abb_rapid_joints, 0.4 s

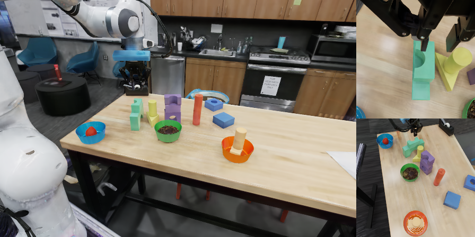R joints -9 -4 20 -121 1 119 -17, 526 105 186, 0 0 -100, 46 -89 0, 32. Camera -124 -427 505, 77 39 -50, 45 -89 2
MoveAbsJ [-8.8,-4.1,19.7,-120.7,1.2,118.8,-17.0], vmax, fine, tool0;
g_MoveTo 31.7;

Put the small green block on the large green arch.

MoveAbsJ [-8.8,-3.7,19.7,-120.1,1.2,118.5,-17.1], vmax, fine, tool0;
g_MoveTo 31.8;
